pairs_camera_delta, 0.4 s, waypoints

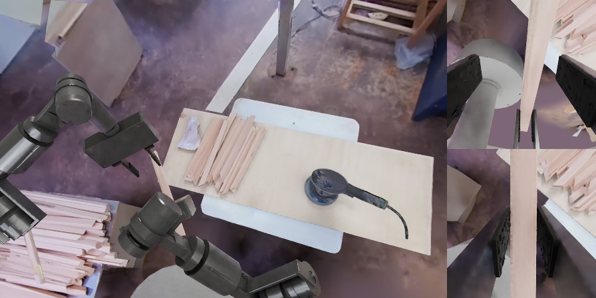R -154 174 774, 0 4 100, 91 -41 2, 21. L -230 53 794, 27 58 77, 89 -46 3, 64. Camera 984, -14 -34 -93

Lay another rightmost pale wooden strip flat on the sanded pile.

R: position x=-15 y=-7 z=-35 rotation rx=-0.3 ry=-0.7 rz=-1.9 grip=-21 | L: position x=+0 y=+0 z=+0 grip=-1
